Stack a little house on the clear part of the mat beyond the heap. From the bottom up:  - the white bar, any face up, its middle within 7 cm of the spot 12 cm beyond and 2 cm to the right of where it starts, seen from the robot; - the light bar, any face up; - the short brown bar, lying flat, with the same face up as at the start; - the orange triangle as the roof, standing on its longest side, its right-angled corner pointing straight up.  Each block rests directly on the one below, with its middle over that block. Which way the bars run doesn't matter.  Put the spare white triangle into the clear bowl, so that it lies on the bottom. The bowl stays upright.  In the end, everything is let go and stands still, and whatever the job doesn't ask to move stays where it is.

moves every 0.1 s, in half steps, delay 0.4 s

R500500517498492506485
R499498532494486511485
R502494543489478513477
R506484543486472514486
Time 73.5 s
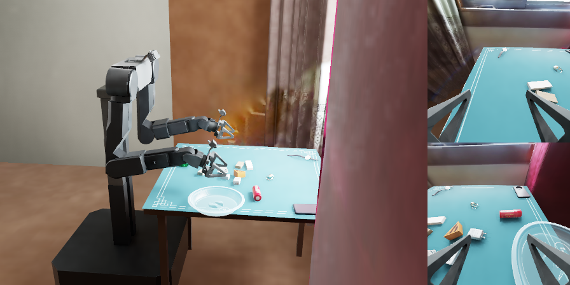C520 R514682653593537493492500400099e394679652 L528678763593534491491497400099e410679786

R510478538486470514477
R510476538487470512486
R507482541486470514493
R507486541488470515500
R510484542488470515500
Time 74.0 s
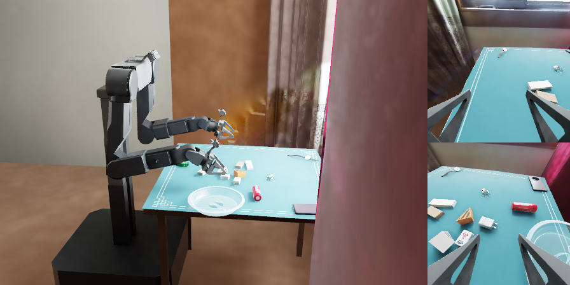C520 R513686663584554508513494401062e397678648 L528678763593534491491497400099e410679786

R509490539488472517500
R509494539488472517500
R505502538487472519500
R506504536487470519500
R508504537487470519500
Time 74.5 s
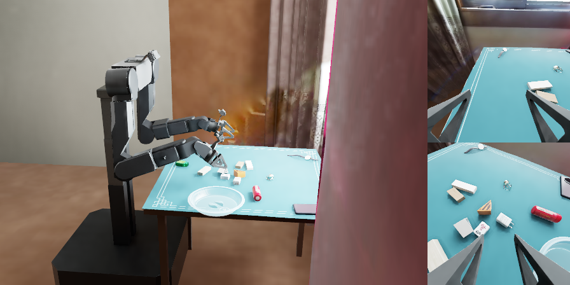C520 R512685675569569523541489409054e408675640 L528678763593534491491497400099e410679786

R509506533486472521500
R508508537488472521500
R508510537489472519500
R507512541489472519500e577462481
R507514541489474519500e578458477
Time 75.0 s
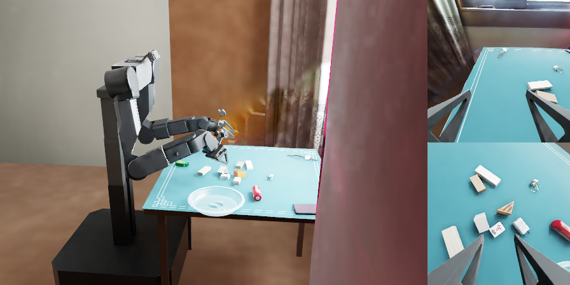C520 R512686686546583530566491425054e423672637 L528678763593534490491497400099e410679786

R506514524486478516500
R506516513489486513500
R505510510495492509500e539468480
R504510512e534468472
R507512492494496498500
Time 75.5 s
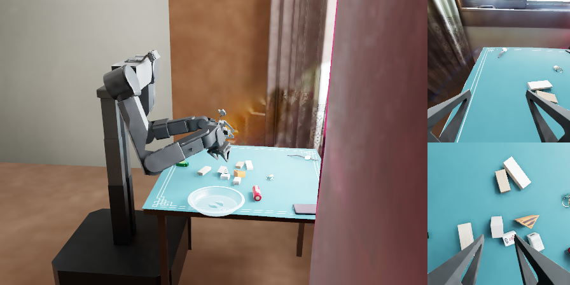C520 R512688696524592531583497444054e439665634 L528678763593534490491497400099e410679786

R505518487
R503516497497498501500
R504516501e520476480
R504516501e525470477
R505510487494498500500
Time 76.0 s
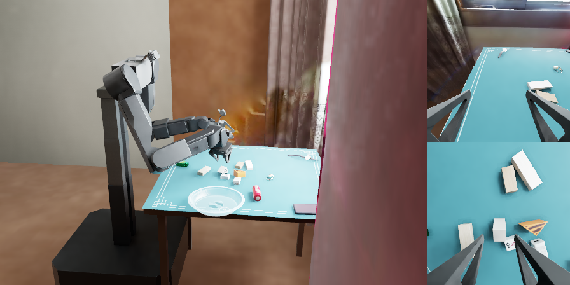C520 R512692698518594530585500447054e446660631 L528678763593534490491497400099e410679786

R506504489
R505500498
R505496498
R505496498
R507496498
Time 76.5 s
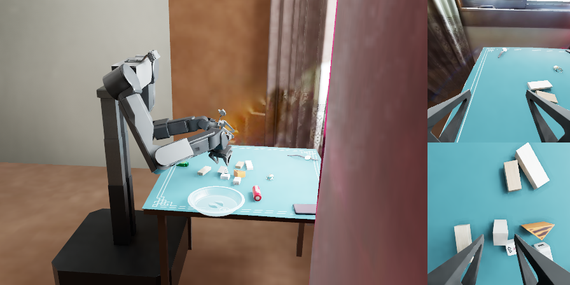C520 R511695699517594529586500449054e448657629 L528678763593534490491497400099e410679786

R505496498
R505496498
R507496498
R505496498
R505496498
R505496498
R505496498
R505496498
R505502498
R505510498
R501522496498502499500
R501528496e507490492
R496530501e508488490
R496530492
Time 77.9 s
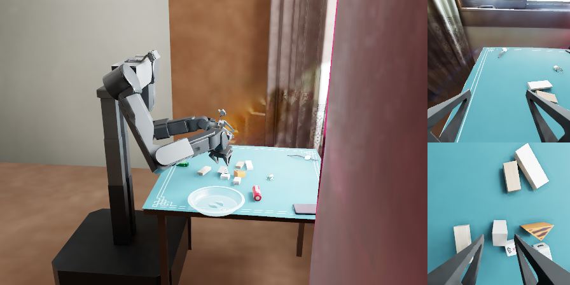C520 R512695699518594530586500449054e448657628 L528678763593534490491497400099e410679786

R503518491
R502516494
R501512496
R499510497
R499506497498502499466e506492496
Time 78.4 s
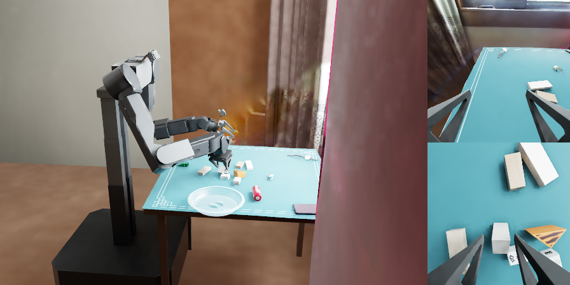C520 R512701699518594529586500448054e449656628 L528678763593534490491497400099e410679786

R498504499498502499466e506492494
R499500496498498499479
R501498496500498500492
R501498498500500500492
R501498498500500500492
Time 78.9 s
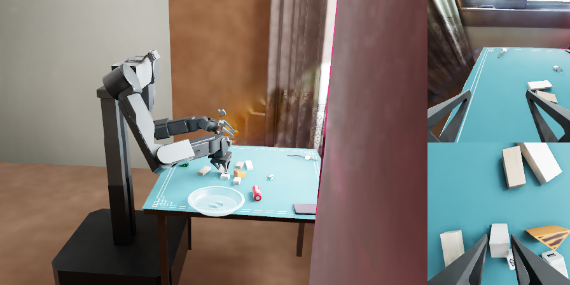C520 R512703699518594528585499447029e449655628 L528678763593534490491497400099e410679786

R501480498
R503462497
R504446472503502492490
R502438448506506489490
R497452425507510492490
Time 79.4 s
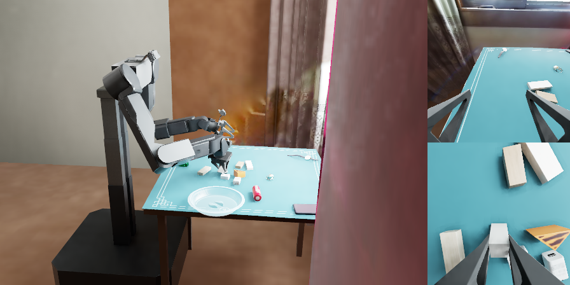C520 R511702698516595528585501448029e449654625 L528678763593534490491497400099e410679786

R494468423507512492490e459472432
R485482431509510493490e455474437
R481486427506508494490
R481490429506508494490
R486486431507510492490
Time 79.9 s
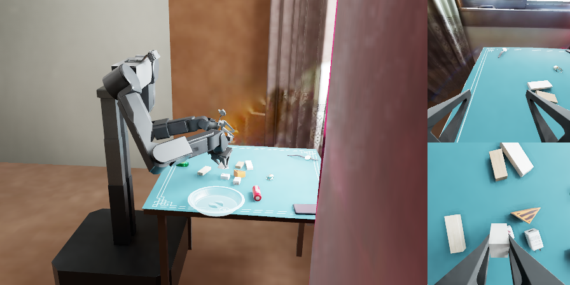C520 R512692686523592531581499442029e445650616 L528678763593534490491497400099e410679786

R490488456504506495490
R490492456506506496490
R489490449509506493490
R483494422506510496490
R487496440501508498490
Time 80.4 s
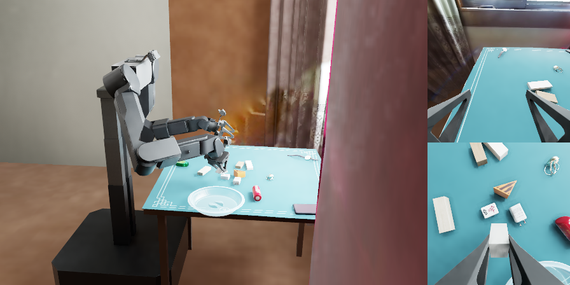C520 R510691668530590531576497435029e434644604 L528678763593534490491497400099e410679786

R494496451504508495490
R492498450509508493490
R484504420506512496490
R490504433500510500490
R494504440503510499490
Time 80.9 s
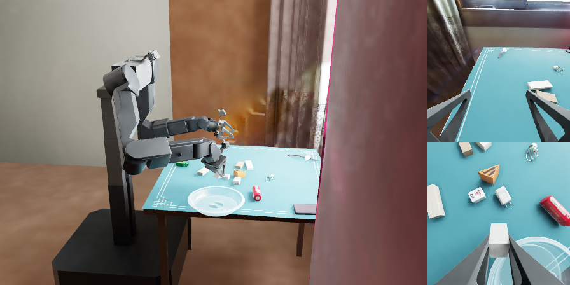C520 R508688656537585537573498431029e425638596 L528678763593534490491497400099e410679786

R492502444508508494490
R485510418505512498490
R489510430500512500490e468488489
R494510447500508500490e477496494
R495508462505506498490
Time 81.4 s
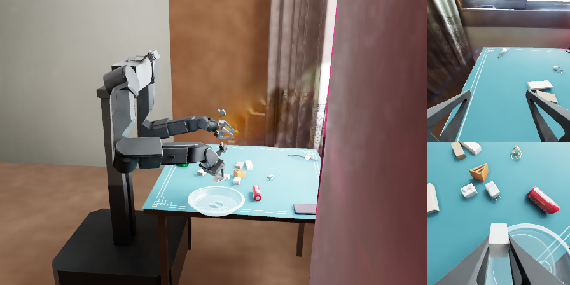C520 R507688645542582539569499428029e419634592 L528678763593534490491497400099e410679786

R493514453503508499490
R492510450501506498490
R494506457501506498490
R494512470
R494518481
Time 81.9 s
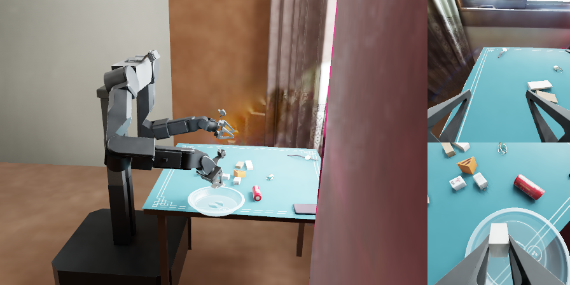C520 R505690632546580539564500423029e413631589 L528678763593534490491497400099e410679786

R494520487
R495520490
R494522494
R494522492
R494518498
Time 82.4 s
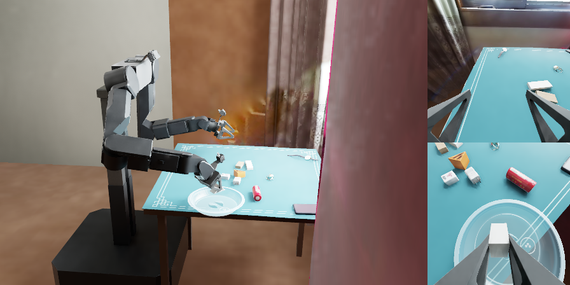C520 R505692626548579538562499422029e412629588 L528678763593534490491497400099e410679786

R495512502
R495508507
R495508507
R495508507
R495508507
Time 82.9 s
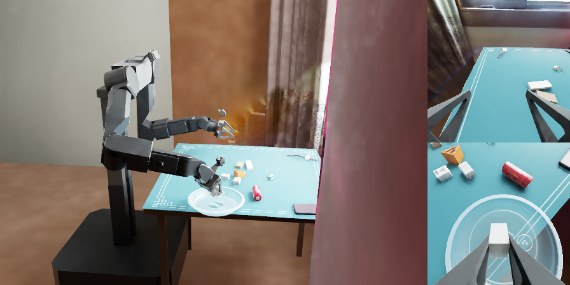C520 R505694623548580537562499421029e411630588 L528678763593534490491497400099e410679786

R495508507
R495508507
R497508508
R499504504
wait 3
R500508500
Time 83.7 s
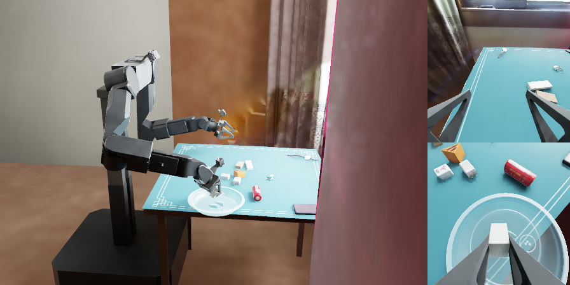C520 R504695625548580538562500422029e411631589 L528678763593534490491497400099e410679786

R499516502
R499526504
R501530504
R499532502
R497532501
R497526501
R497520503
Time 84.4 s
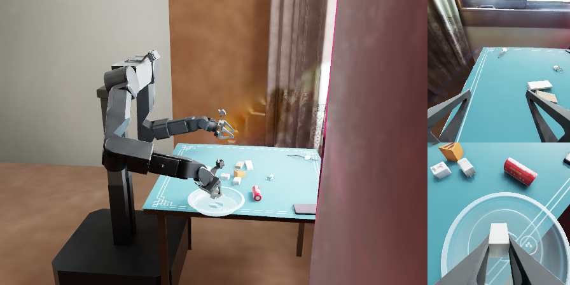C520 R505698624549579537562499422029e412632590 L528678763593534490491497400099e410679786

R497514503
R497510503
R497508503499500502528
R497506503501500503528
R498504506502500501520
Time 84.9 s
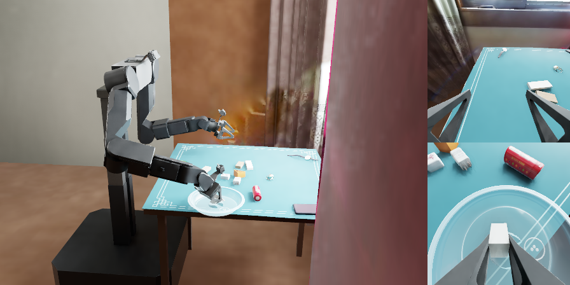C520 R505703624548579537562499421029e413634591 L528678763593534490491497400099e410679786

R499504504
R496490505 L506500483503508503482
R496474505 L511502468507514505482
R499450504 L519498458511524506473
R501430503 L523502459513530511483
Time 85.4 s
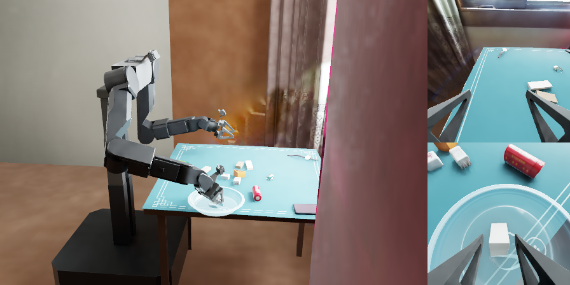C520 R504703624548579537562500421055e413634591 L528679763593535490490498401095e412679787

R511418506 L524506468515530512473
R516416521498498495500 L522508468514530509483
R516434527500496494500 L515508476508520507491
R526444541501496492500 L516510478510520508500
R532456548 L516512467512528513500
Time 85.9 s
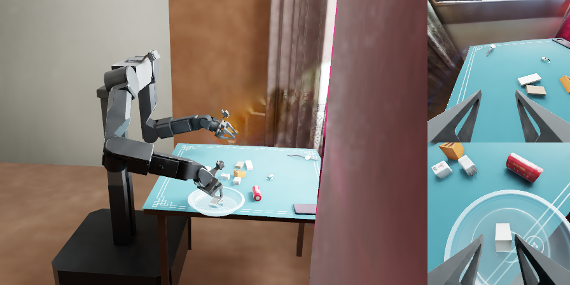C520 R503695625546581537561502421055e412632590 L531679753587543475470504405053e418678791

R533466561502496494500 L524510464517532512500
R529478568505494493500 L527508467516532510500
R514490539501496496500 L521516465515532512500
R507490517 L520520467516530514500
R506488506 L522520468516530514500
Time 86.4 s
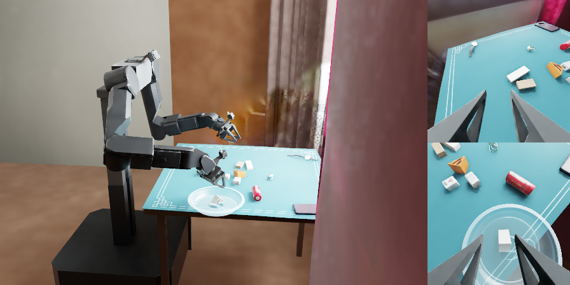C520 R508686633547580536561500420055e413631589 L534680744574553459447510416043e430674797

R506488506 L524516468515530512500
R504488508 L523520472514530514500
R504488508 L521524471516530514500
R504488508 L523526472516530514500
R504488508 L522524469516530514500
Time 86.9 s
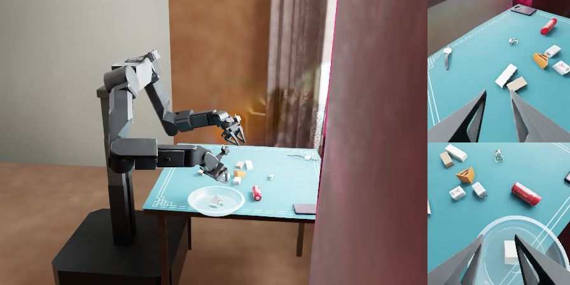C520 R509687637547580537561501421055e416634591 L538682733554565446423512437043e448668800

R504488508 L523526472516528514500
R504490506 L520526467514528515500
R502496501 L518528462514530515500
L517530459514530515500
L518534468514526515500
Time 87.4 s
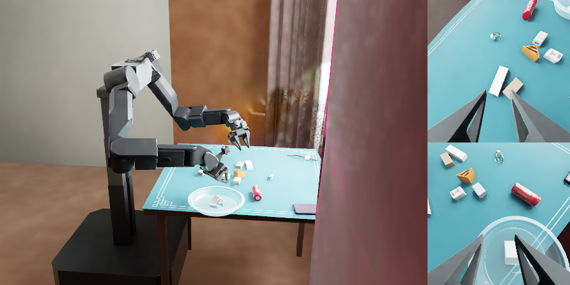C520 R510686638548579538562501421055e416634591 L541687725531577444407511464043e466658797

L514536478514520514500
L510534484511514510500
L505524493508508507500
L503522499505504504500
L503520499
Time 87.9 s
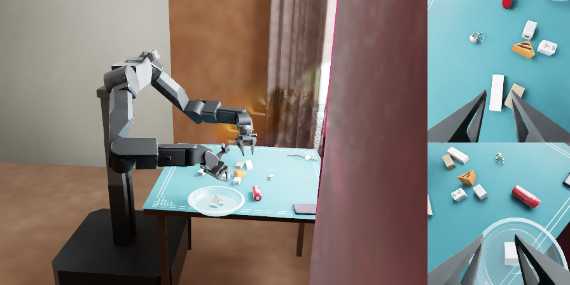C520 R510685638548579538562500421055e416634591 L545692715508584447400503491043e482646788

L501518498
L502516494503502503500
L503514492
L504512495
L503510499
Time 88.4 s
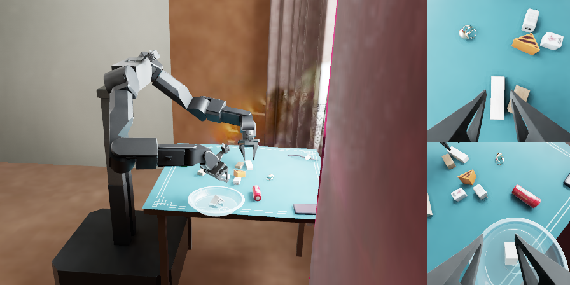C520 R510685638548579538562500421055e416634591 L545698715503586449400500495043e487641783

L502508501
hold
L504498495
L502498494
L502498494
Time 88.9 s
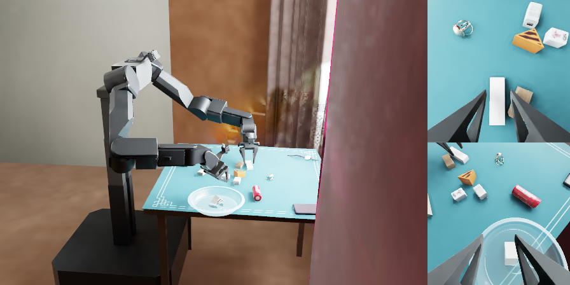C520 R510685638548579538562500421055e416634591 L545701714501586449400499496043e488640782

L502498494
L502498494
L502498494
hold
hold
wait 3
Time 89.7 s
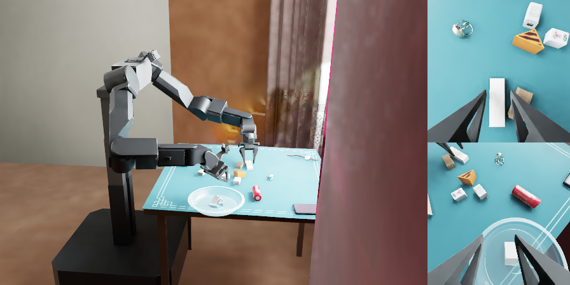C520 R510685638548579538562500421055e416634591 L545700714501586449400499496043e488640781

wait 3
L502506501
L502514501
L499512502
L497512501
L500512500
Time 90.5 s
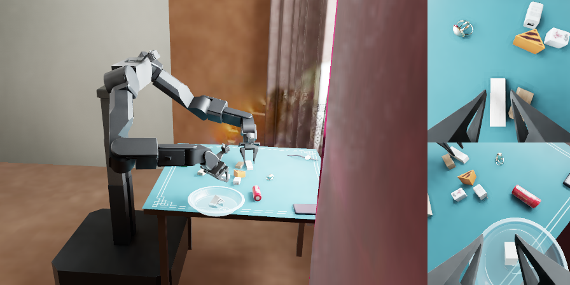C520 R510685638548579538562500422055e416634591 L546701714502586450400500496043e489639781

L498514499
L498512499
L500512500
L499508502
hold
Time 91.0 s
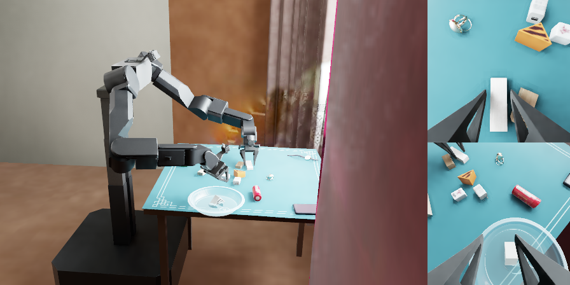C520 R510685638548579538562500422055e416634591 L546704714502586450400500496043e489638780

hold
hold
L501500498500500500477
L501500498501500498477
L500500500500500500488
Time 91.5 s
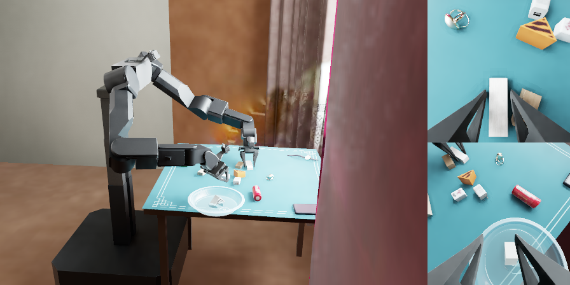C520 R510685638548579538562500422055e416634591 L546705714502587450400500496043e490638779

L496498499500500500492
L498498499500500500492
L497502501500500500492
L500484500
L498466499
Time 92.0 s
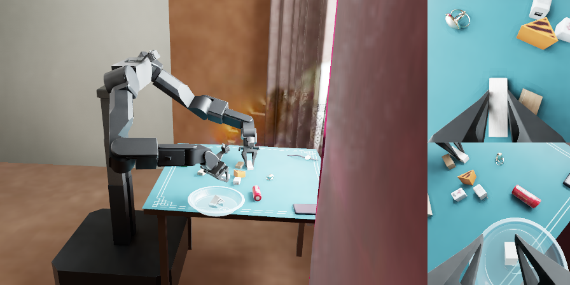C520 R510685638548579538562500422055e416634591 L546705714502587451400500496029e490638779

L513464492494484498490
L529468489495470496490
L522490493496464501490
L519498490494464500490
L518494481494466500490
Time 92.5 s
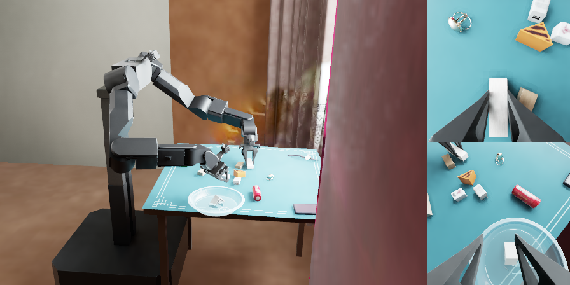C520 R510685638548579538562500422055e416634591 L549699713507588453401501487029e488640779

L518490473494466500490
L521490471494466498490
L521494478494466498490
L519500483496466499490
L520502486496466501490
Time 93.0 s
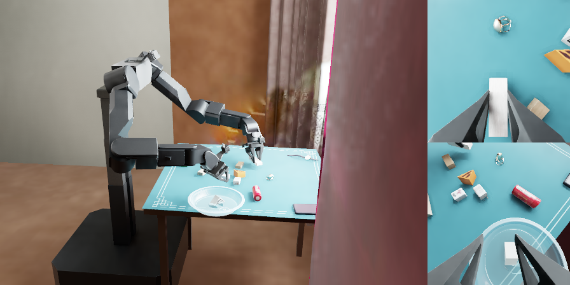C520 R510685638548579538562500422055e416634591 L557699714522588458410501456029e485645778

L519504483496468501490
L518506485497470501490
L510510491499478502490
L503518497499490502490
L501522503499496502490
